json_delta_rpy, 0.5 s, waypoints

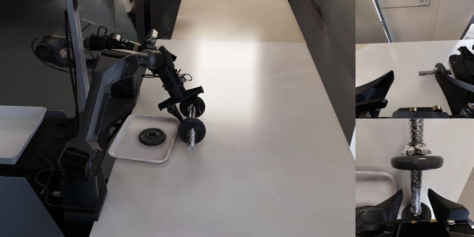R 260 112 58, 45 -3 -89, 89 5 44, 62. L 180 300 159, 93 3 -36, 2 -100 -4, 100. Camera 327 -1155 841, -7 84 -53, 100 8 0

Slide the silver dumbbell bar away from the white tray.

{"right": {"position": {"x": 12.2, "y": 0.9, "z": -18.3}, "rotation": {"roll": 1.1, "pitch": -0.1, "yaw": -0.5}}}
